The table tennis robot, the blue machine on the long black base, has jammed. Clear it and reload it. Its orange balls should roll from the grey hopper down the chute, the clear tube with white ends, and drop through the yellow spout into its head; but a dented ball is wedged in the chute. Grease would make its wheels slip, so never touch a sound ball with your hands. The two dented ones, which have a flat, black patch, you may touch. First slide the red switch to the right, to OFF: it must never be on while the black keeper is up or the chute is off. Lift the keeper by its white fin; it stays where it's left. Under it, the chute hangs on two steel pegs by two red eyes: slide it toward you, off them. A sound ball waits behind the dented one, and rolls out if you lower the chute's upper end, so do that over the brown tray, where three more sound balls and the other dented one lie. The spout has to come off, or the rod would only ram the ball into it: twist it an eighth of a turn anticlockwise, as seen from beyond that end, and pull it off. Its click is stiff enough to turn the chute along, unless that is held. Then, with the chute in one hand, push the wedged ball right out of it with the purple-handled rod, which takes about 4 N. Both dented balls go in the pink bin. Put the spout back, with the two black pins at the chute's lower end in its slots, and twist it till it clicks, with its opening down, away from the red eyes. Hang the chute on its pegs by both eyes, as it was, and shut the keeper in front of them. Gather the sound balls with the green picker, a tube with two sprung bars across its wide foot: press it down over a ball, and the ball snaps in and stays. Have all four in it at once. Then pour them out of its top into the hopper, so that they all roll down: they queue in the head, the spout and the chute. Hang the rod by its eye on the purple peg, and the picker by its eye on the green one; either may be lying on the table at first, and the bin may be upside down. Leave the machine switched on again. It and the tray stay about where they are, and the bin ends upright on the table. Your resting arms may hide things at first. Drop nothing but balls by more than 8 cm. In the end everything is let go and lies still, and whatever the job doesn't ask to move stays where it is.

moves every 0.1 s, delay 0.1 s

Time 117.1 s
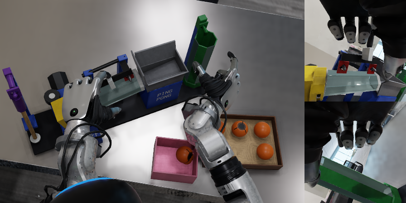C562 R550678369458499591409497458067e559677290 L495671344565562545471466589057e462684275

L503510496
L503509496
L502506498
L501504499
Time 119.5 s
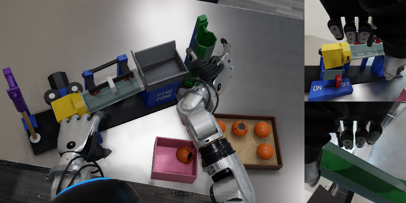C562 R547679378459505591409499459067e554674298 L489688326551583525485480597062e452687267

R494500501 L494515490494503505500
R494499501 L496513492495502504500
R495499501 L495513493495502503500
R495499501 L494514492495502504500
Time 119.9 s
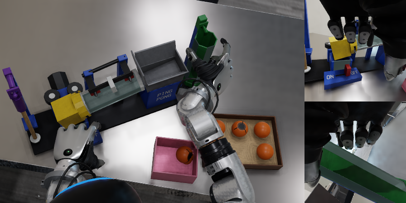C562 R547679378459505591409499459067e554674298 L487693323546587518490485598062e449687264

R495499501 L495511493496501503500
R495500500 L496508494497501502500
R495499500 L495508495497501502500
R496499501 L495508496497501503500
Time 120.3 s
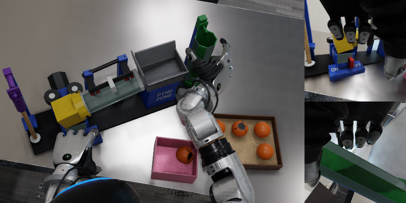C562 R547679378458504591409499458067e553674298 L486696321543589514492488599062e447687263

R496500501 L496508496496501502500
R496500500 L496507496497500502500
R496500500 L496506496497500501500
R496499500 L497504498
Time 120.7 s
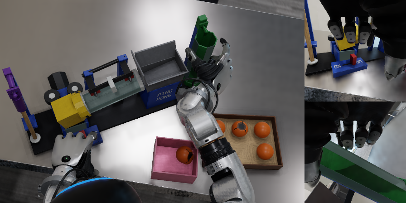C562 R546679379458504591409499458067e553674298 L485698320541590512493490599062e446687262

R496500500 L498502499
R496500500 L498502499
R496500500 L498502499
R497500500 L498501499
R497500500 L498501500
R497500500 L498501500
R497500500 L498501500
R497500500 L498501500
R497500500 L498501500
R497500500 L498500500
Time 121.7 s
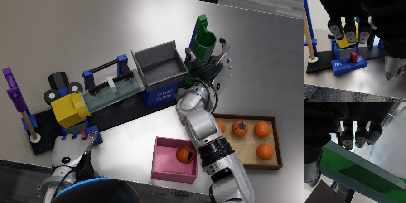C562 R546679378458504591409499458067e553675298 L485698319541591511494491599062e446687262

R497500500
R498499501
R498499501
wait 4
R499500500500500501460
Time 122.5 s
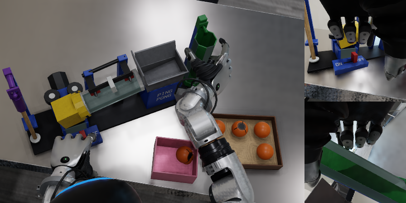C562 R546679378458505591409499458067e553675298 L485698320541591511493491599062e446687262

R499499500500500501460
R499500500500499501460
R499500501500499501460
R499500501500499501460
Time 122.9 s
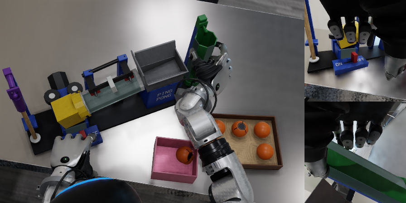C562 R546679378459504591409499459046e553675298 L485698320541591511493491599062e446687261

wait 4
R501497495
R504495490
R507495484
R510497480
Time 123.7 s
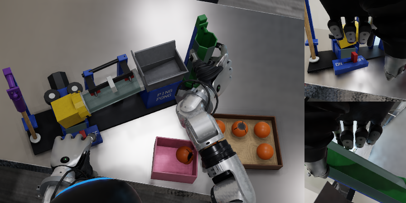C562 R547678376457504590410499457046e555675296 L485698319541591511493492599063e446687261

R510491478
R511483477
R517480477501497504490
R523477478503493507490
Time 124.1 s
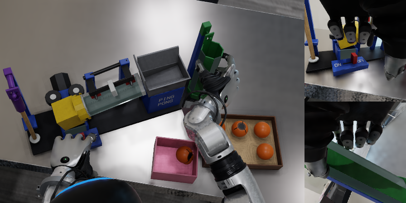C562 R550677368456508589410496456046e562675289 L485698319541591511493492599063e446687261

R527478478506487510490
R528485478505483511490
R524485475506480507490
R518476474508479504490
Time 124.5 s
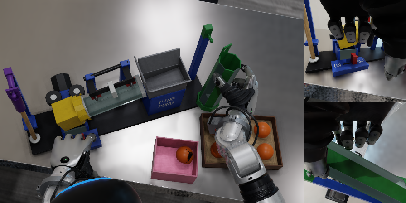C562 R559675359439501579421487440046e571672277 L485698319541591511493492599063e446687261

R511470472509479499490
R507471473507480496490
R504475482506486496490
R503479484505489495490
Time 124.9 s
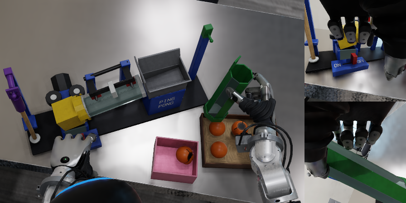C562 R561669351422497562438491422046e576667265 L485698319541591511493492599063e446687261

R502484484504490495490
R503486484503490494490
R503487487503493495490
R505494492502497496490
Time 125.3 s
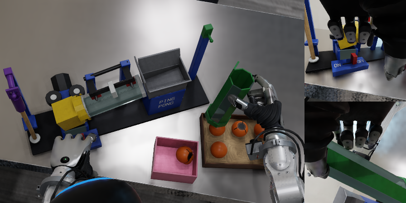C562 R560666346414499551450495414046e577664261 L485698319541591511493492599063e446687261

R506500496502499497490
R506504497
R507507497
R507507497500501498490
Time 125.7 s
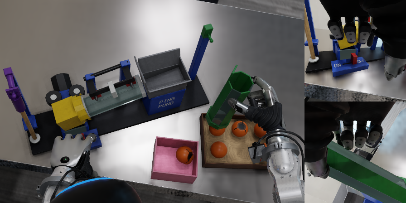C562 R559666345412499548452498412046e577664260 L485698319541591511493492599063e446687261

R507507498
R508505498
R507502499
R507499499
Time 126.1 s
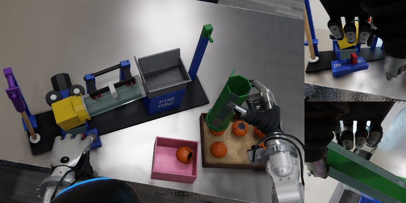C562 R559668345412500547453498412046e577665260 L485698319541591511493492599063e446687261

R507500499
R508499499
R508499499
R508499499
R508499499
R508499499
R506498500
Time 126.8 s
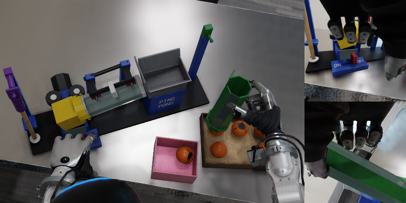C562 R560669344412501548452498412046e577665260 L485698319541591511493492599063e446687261

R504498500
R502499500
R502499500
R502499500
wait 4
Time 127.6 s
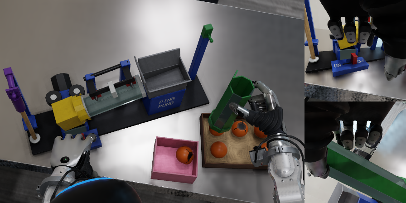C562 R561668344413501549451498413046e577665259 L485698319541591511493492599063e446687261

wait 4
R501501499
R502501498
R502501498
R501501498
hold
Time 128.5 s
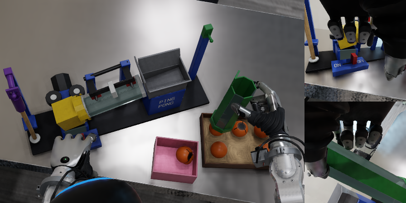C562 R562668344413502549451499413046e577664259 L485698319541591511493492599063e446687261

hold
hold
hold
hold
hold
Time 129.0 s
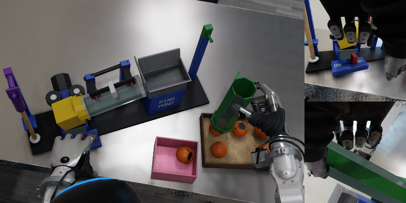C562 R562668344413501549451499413046e577665259 L485698319541591511493492599063e446687261

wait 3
R500510500
R500519500
R500524500
R499518500
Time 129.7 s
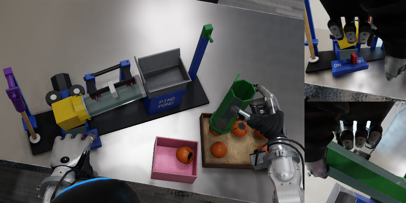C562 R562672344413500549451499413046e576666258 L485698319541591511493492599063e446687261

R498514500
R498513500
R498514500
R498513500
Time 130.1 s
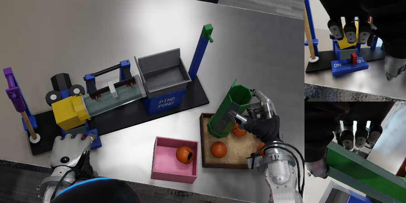C562 R562676344413500549451499413046e574669259 L485698319541591511493492599063e446687261

R498512499
R499515499
R499516499
R499514500
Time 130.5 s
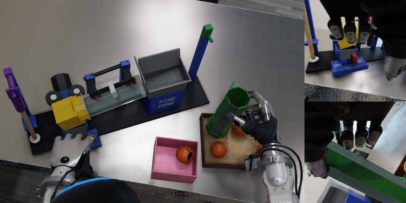C562 R562679344413499549451500413046e574670259 L485698319541591511493492599063e446687261

R499510499
R499506500
R498503500
R498503500
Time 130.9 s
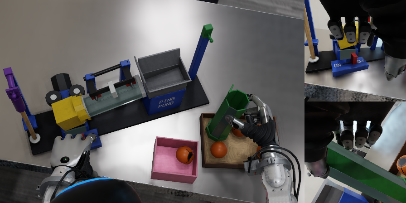C562 R562681343413501549451499413046e573671259 L485698319541591511493492599063e446687261

R497502500
R497502500
R497502500
R498501500
R498501500
R498501500
R498501500
R498501500
R498501500
R498501500
R498501500
R498501500
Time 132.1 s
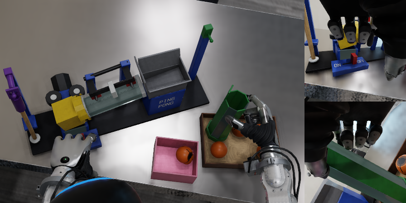C562 R562681343413501549451498413046e573671259 L485698319541591511493492599063e446687261

hold
hold
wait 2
R500482500
R500464500
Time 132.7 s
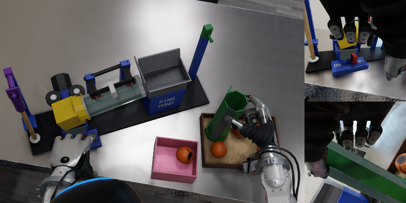C562 R561681343412502548452499412046e574669258 L485698319541591511493492599063e446687261

R501455494
R501456488
R501472481
R501483480
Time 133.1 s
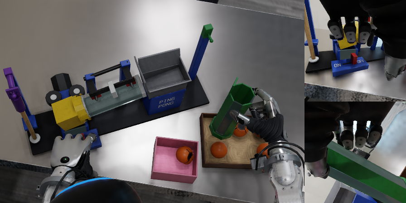C562 R561668339412503548452498412046e576664254 L485698319541591511493492599063e446687261

R501492481
R501494484501500500490
R501495487
R502500491
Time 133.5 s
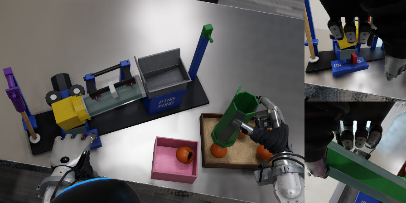C562 R561666333412502548452499412046e575662249 L485698319541591511493492599063e446687261

R502503494
R502506495
R502510495
R502510495
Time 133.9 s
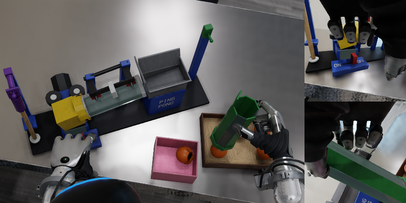C562 R561667332412501548452500412046e574662247 L485698319541591511493492599063e446687261

R503508496
R503505497
R503504498
R503503499
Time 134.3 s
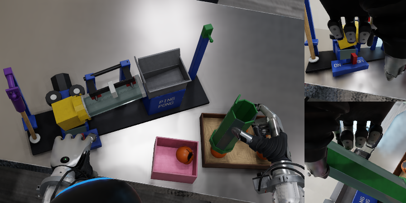C562 R560668331412501548452500412046e574663246 L485698319541591511493492599063e446687261

R503503499
R504503499
R503503499
R503503499
R503502499
R503502499
R503502499
R503502499
R503502499
R503502499
R503502499
R502501500
hold
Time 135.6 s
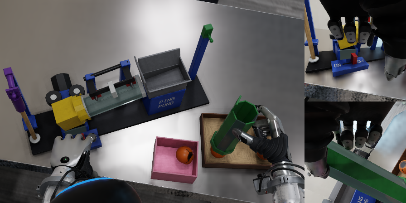C562 R561669331412501548452499412046e573663246 L485698319541591511493492599063e446687261

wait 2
R500510500
R501518499
R500522499
R499515499
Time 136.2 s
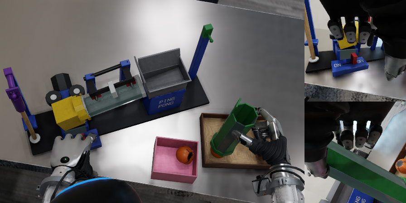C562 R562673331413501549451499413046e572665246 L485698319541591511493492599063e446687261

R498512499
R498511499
R498512500
R499511500
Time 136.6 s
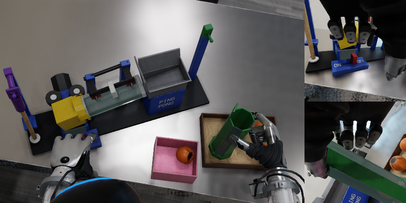C562 R562676331413501549451500413046e571667246 L485698319541591511493492599063e446687261

R499512499
R500514499
R500513499
R499509499
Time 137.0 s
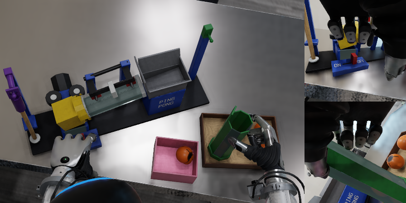C562 R562680330413501549451500413046e571669246 L485698319541591511493492599063e446687261

R499505499
R498502500
R497500500
R497500500
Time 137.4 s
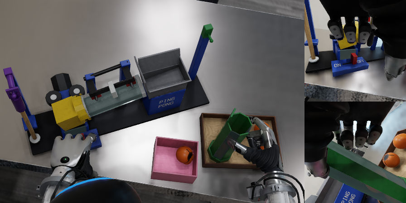C562 R562681330413502549451499413046e570669246 L485698319541591511493492599063e446687261

R498500500
R498500500
R498499500
R498499500
R498499500
R497499500
R497499500
R497499500
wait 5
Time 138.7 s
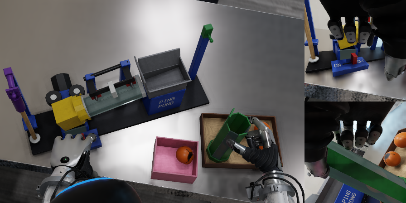C562 R561681330412502548452499412046e571668246 L485698319541591511493492599063e446687261

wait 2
R500483500
R500465500
R507456501
R514456502
R527473501
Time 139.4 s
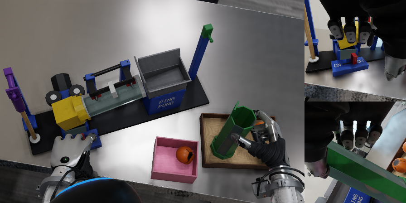C562 R563670330412503548452499412046e573664246 L485698319541591511493492599063e446687261

R537485501500501501490
R545493501
R543494501
R532495500
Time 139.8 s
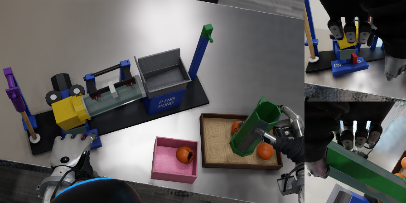C562 R575667330412503548452498412046e575662248 L485698319541591511493492599063e446687261

R526495500
R524495500
R523494500
R520494500
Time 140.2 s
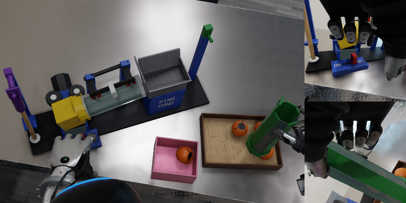C562 R583667331412503548452497412046e576662251 L485698319541591511493492599063e446687261

R516495500
R512497500
R508500500
R507501500
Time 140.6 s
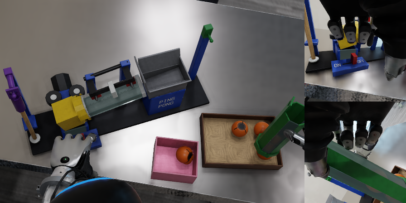C562 R587668330413502549451498413046e576663253 L485698319541591511493492599063e446687261

R506504500
R506506500
R504504500
R503502499
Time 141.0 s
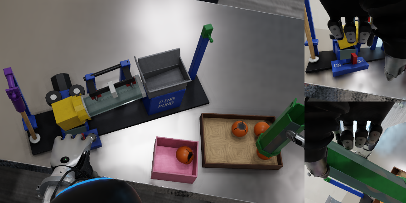C562 R588669331413502549451498413046e576664254 L485698319541591511493492599063e446687261

hold
R502499500
R502498500
R502498500
R502498500
R502498500
R502498500
R501498500
R501498500
R501498500
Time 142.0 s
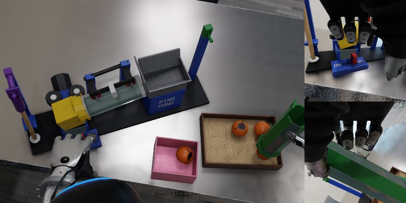C562 R588670331413502549451498413046e576664254 L485698319541591511493492599063e446687261

R501498500
R501498500
R501498500
R501498500
R501498500
R501498500
R501498500
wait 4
R500509500
R501517500
R500522500
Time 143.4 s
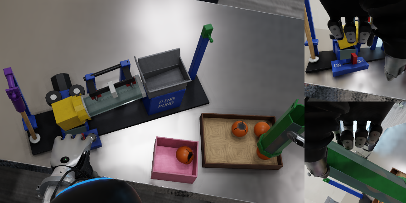C562 R589670331413501549451500413046e576665255 L485698319541591511493492599063e446687261

R499519499497499499490
R498517498
R498515499
R498515500
